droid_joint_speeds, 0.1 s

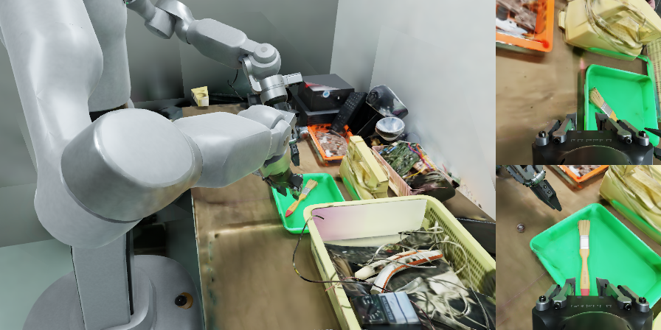R joints -39 36 -36 107 54 -40 7, 420 -127 56, 39 38 -84, 69 -72 0, 30. L joints 31 -51 33 -84 -114 40 -25, 487 19 54, 19 -58 -79, -10 -81 57, 28. Camera 152 -798 600, 20 82 -54, 97 -23 0

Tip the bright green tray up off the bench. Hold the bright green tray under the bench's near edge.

[0.03, 0.24, -0.10, -0.32, -0.13, 0.10, -0.07, 0.72, 0.02, -0.20, 0.08, 0.13, 0.12, -0.11, 0.02, 0.74]
